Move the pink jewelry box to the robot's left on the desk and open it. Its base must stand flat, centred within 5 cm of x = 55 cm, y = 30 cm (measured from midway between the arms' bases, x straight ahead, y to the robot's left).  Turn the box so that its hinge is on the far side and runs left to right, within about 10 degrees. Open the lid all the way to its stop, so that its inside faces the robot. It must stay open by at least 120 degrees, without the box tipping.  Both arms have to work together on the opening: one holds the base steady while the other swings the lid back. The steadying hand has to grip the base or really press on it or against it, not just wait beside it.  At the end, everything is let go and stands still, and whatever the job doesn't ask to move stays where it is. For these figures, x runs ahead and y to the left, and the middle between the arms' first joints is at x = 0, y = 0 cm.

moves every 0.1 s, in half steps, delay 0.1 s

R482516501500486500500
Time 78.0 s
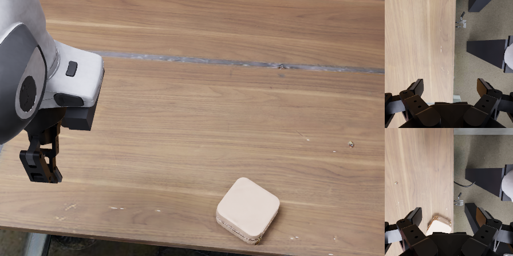C558 R584649321499600497489497401085e574563205 L456650332501600498493498400085e449562215

R464532502500472500500
R432564504500444500500
R406592506500422500500
R392612504500408500500
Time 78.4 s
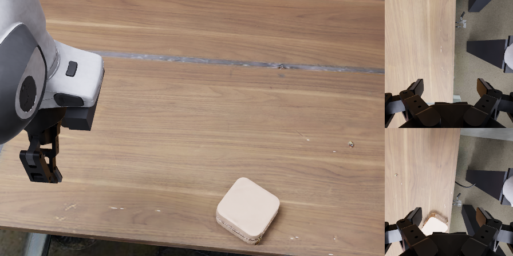C558 R577653322500600498510498401085e576562206 L456650332501600498493498400085e449562215

R388620503498404500500
R394620502498402500500
R398616504498400502500
R404612504498400502500
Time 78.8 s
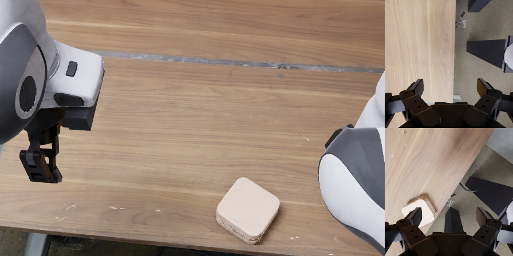C558 R561668322501600500556499417085e580559214 L456650332501600498493498400085e449562215

R408610503498400500500
R414610505498400500500
R418608505496400500500
R422608505496400500500
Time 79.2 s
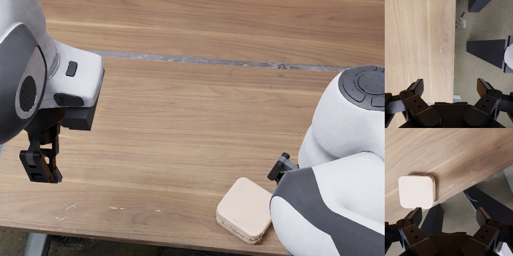C558 R547682323500600501589500454085e580556228 L456650332501600498493498400085e449562215

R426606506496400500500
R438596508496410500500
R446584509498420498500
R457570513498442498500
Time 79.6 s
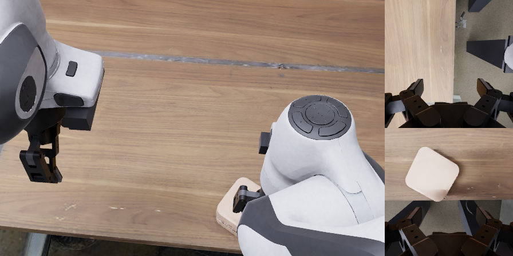C558 R537695322500600501600500499085e575555243 L456650332501600498493498400085e449562215

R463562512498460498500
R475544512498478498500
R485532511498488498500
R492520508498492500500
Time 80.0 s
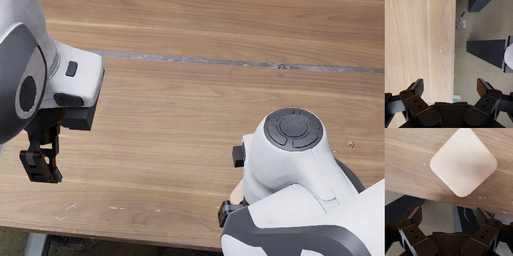C558 R533701323500600500599500514085e571555251 L456650332501600498493498400085e449562215

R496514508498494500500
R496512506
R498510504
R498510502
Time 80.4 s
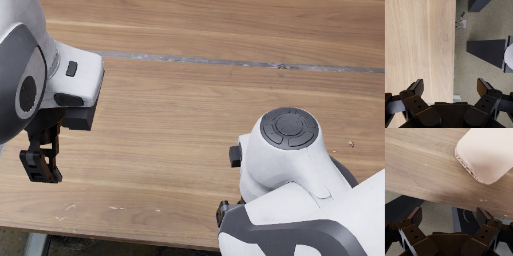C558 R533701324500600500599500516085e570556253 L456650332501600498493498400085e449562215

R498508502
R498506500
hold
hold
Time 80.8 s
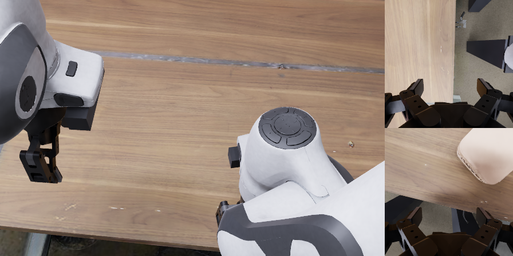C558 R532703324500600499599500517085e569556254 L456650332501600498493498400085e449562215

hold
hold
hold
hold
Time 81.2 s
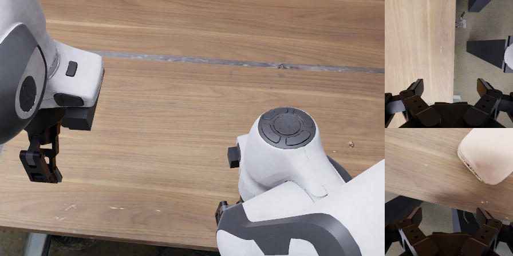C558 R532703324500600499599500516085e569556255 L456650332501600498493498400085e449562215

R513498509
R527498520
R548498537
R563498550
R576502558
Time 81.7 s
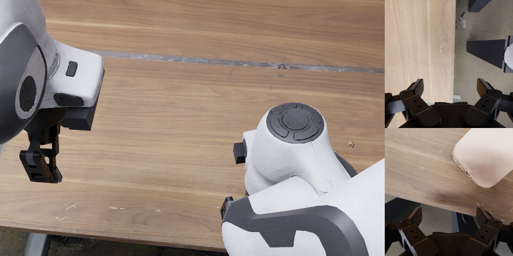C558 R537702328499600500599501516085e570556256 L456650332501600498493498400085e449562215

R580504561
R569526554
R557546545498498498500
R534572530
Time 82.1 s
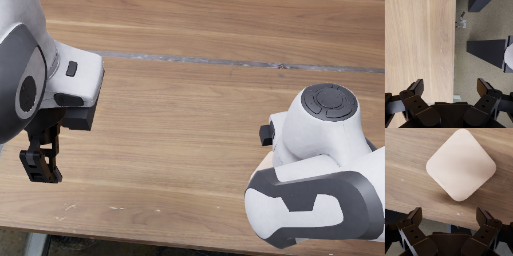C558 R547703336499600501599501516085e570557260 L456650332501600498493498400085e449562215

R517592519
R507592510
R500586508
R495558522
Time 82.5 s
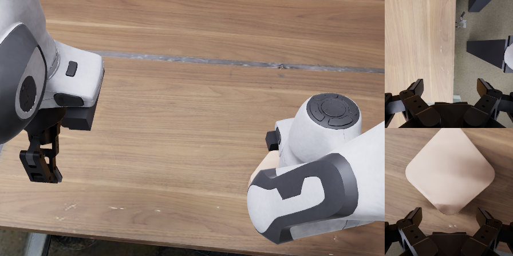C558 R550715337500600500599500517085e566561270 L456650332501600498493498400085e449562215

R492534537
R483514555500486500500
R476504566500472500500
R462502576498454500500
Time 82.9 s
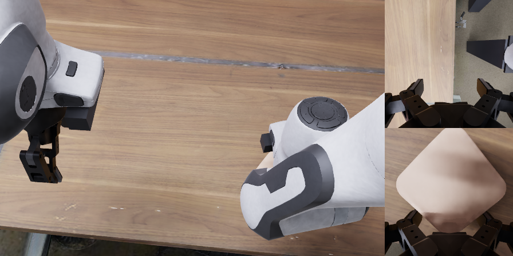C558 R548718343500600501598500522085e563565278 L456650332501600498493498400085e449562215

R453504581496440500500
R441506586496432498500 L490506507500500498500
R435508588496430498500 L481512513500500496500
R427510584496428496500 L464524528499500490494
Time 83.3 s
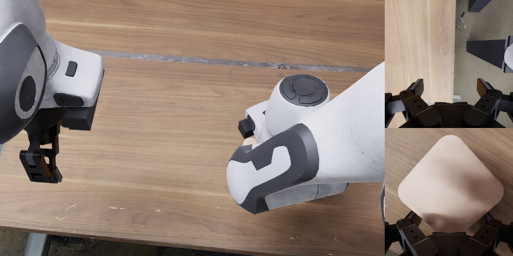C558 R540718355499600502586500551085e562568283 L456650332501600499494499400085e449562216

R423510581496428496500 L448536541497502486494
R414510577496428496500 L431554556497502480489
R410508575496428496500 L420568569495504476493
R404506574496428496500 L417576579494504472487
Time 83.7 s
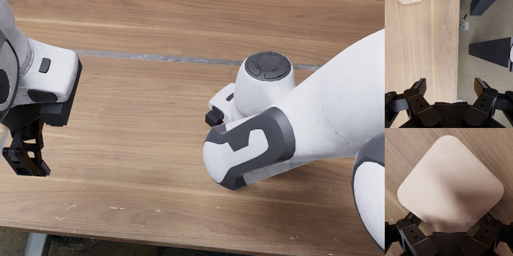C558 R527718365499600502563499578085e559573290 L447655337509600500493500400072e447560223

R398506574496428498500 L417580585492504470492
R394506574498428498500 L421584591492504470486
R390506575498428498500 L423588595492504470492
R386504575498428496500 L432594598492504468486
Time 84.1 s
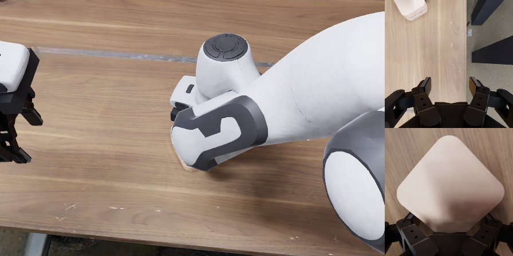C558 R511718374499600501530499595085e555580296 L435665347525597498492500400056e444556241

R384504575498428496500 L436598600492504468492
R380504575498430496500 L442604604492506468484
R378504575500430496500 L448610601492508466490
R376504571500430496500 L460614599490508463482
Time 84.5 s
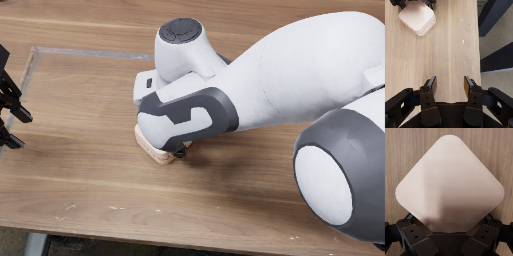C558 R493719381499600500494500600085e551590302 L427677358541591497491501400037e443558267

R376504569500430496500 L466618598490508461490
R376502565500430496500 L478624595492508458481
R376502563502430496500 L488626595492508458489
R389502557502438498500 L503620586494508458482
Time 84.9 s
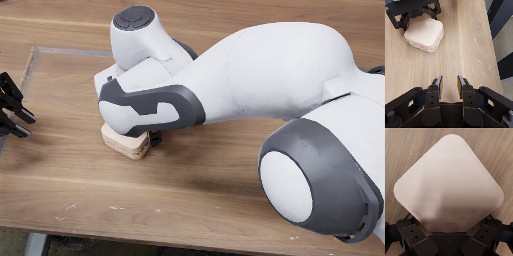C558 R474719387499600499458500591085e544602307 L424692370558581493489499401016e441569293

R401500550502446498500 L513612579494508460492
R426498544502458498500 L520594567496508464488
R446496539504468496500 L522580559496506470495
R472494536504480496500 L519560547499504476493
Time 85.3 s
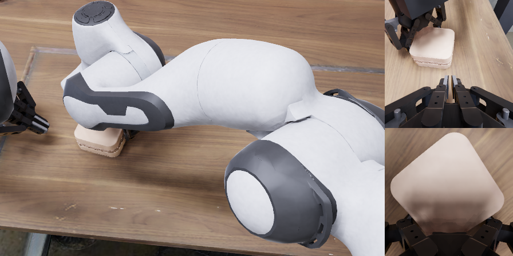C558 R460720389499600499436500577085e537614308 L426706378570571489486498401003e436583310

R488492533504490498500 L516544539499502480500
R514486539 L510526527501502484500
R533480546 L503514520501500488500
R561468550 L501506514502500492500
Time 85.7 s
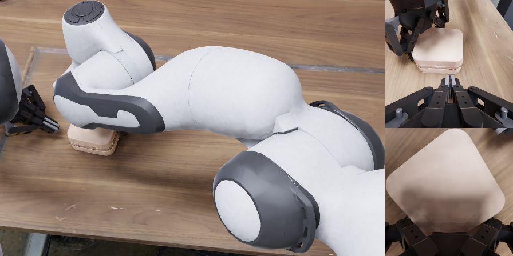C558 R458721391498600499432499574085e536618309 L428711381574567487484499401002e434590315

R583460551 L501504512502500494499
R594454534496524508493 L503502510502500494499
R597448514491544523493 L504504508502500494499
R587446483488562535461 L502506506
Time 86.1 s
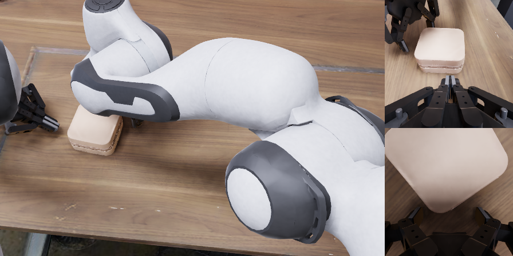C558 R467719398494600499438497578078e542615311 L428711382574566488484499401002e433591315

R582444459486572541466 L500506504
R568448434484578541460 L500504502
R555452417482578541460 L500502502
R533462412482578541460
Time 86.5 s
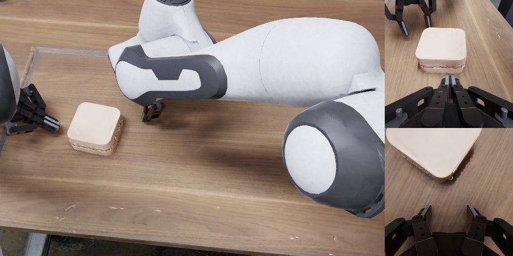C558 R475716397470595499471492595047e556605313 L428712383576564488484500401002e432592316

R517468415482578541460
R502476432486568533463
R493480448488556527472
R494478464491536517481
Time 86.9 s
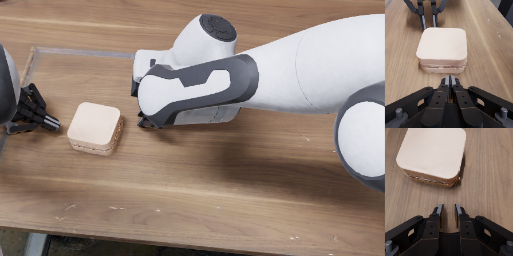C558 R475716388452588506507497600010e565598312 L428712383576564488484500401002e432592316

R499472478494522508490
R503470488496512504500
R506470494498508502500
R508470494
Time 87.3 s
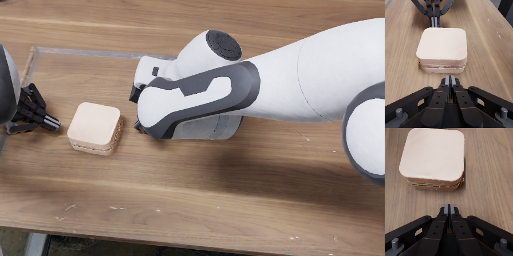C558 R474716387450586507514500599001e566597311 L428712383576564488484500401002e432592316

R508470494
R508474492
R506482494
R504492494
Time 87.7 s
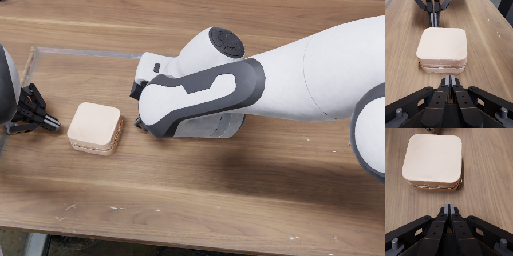C558 R474712386449586508516500599001e567596311 L428712383576564488484500401002e432592316

hold
R500504498
R498506502
R498504504
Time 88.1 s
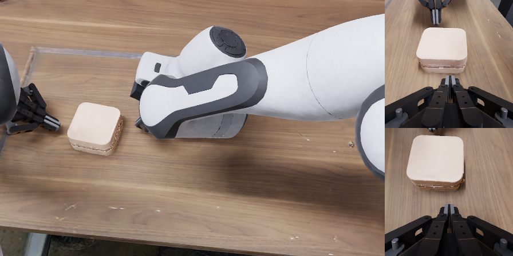C558 R475712385450586508516500599001e568594310 L428712383576564488484500401002e432592316

R498504506
R498504506
R498504506
R498504506
R498504506
R498504504
R485504487500506500499 L506502494498508500499
R472506472500512500499 L512506491498518500499
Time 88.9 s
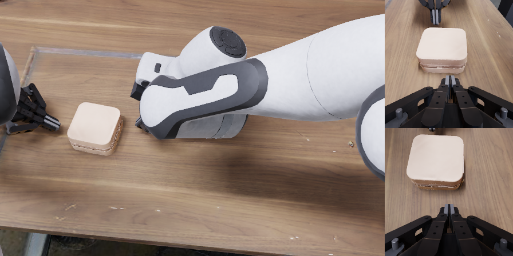C558 R475712385450586508517500599001e567594310 L429712383576564488484500401002e432592316

R457506458500522500499 L519508489498526500499
R447506451500530500499 L521510489500534502499
R456504463500524498499 L520512493500528502499
R469498478500516496499 L516514497500520502499
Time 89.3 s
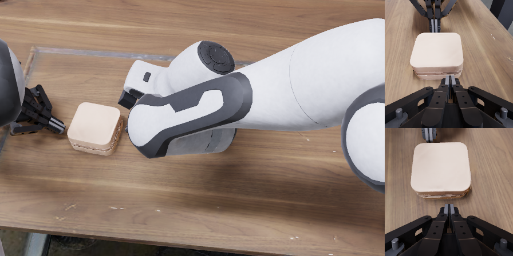C558 R467714380449585514527500596001e563594309 L433711381574564480475500403002e434592317

R486492493500510496499 L512516497500512502499
R494486504500506498499 L512518497500510500499
R494486504 L512518495500510500499
R494486502 L514520495500508500499
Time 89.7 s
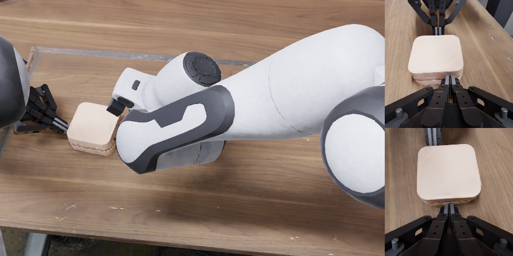C558 R465714379451586515530500595001e559594308 L434711381574564479473500404002e434592317

R492486502 L512520495500508500499
R492486502 L512520495500508500499
R492486504500498500499 L512520493500504500499
R492486506500494500499 L514520491500500500499
R492486508500490500499 L513520489498494500499
R492486508500484500499 L513518487498490500499
R493486510500482500499 L513516485498486500499
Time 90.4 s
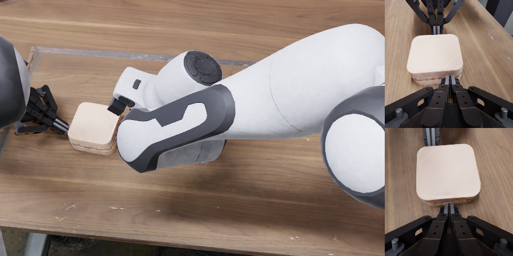C558 R466714380451586515528500596001e559594308 L434713380574564479473500404002e434592317

R491488511500480500499 L513510487500482500499
R488490509498478500499 L513504489500480500499
R486492507498478502499 L512498493502478500499
R486496505498482502499 L510496495500482500499
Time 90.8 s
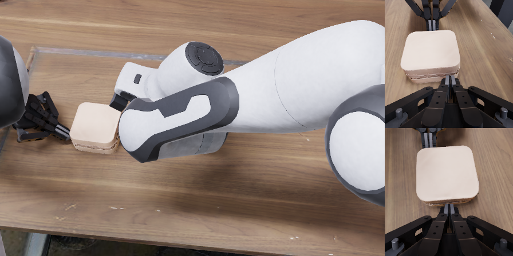C558 R467713381451586512522499598001e560594309 L435714378575564483479499402002e435591316

R484498503498486504499 L510496497500486500499
R484502501498490504499 L508500500500490500499
R484502499498490502499 L506504502500492500499
R484502499498492502499 L506508502500492500499
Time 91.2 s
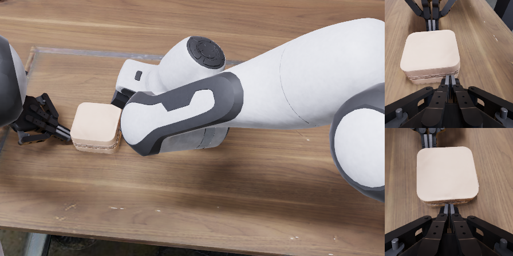C558 R467713382451586510519499598001e562595309 L435714378575564486481500402002e435590315

R484500499498494502499 L506512502500492500499
R484500499 L506518502500492500499
R486500497 L506522502500494500499
R486500497 L506524502500494500499
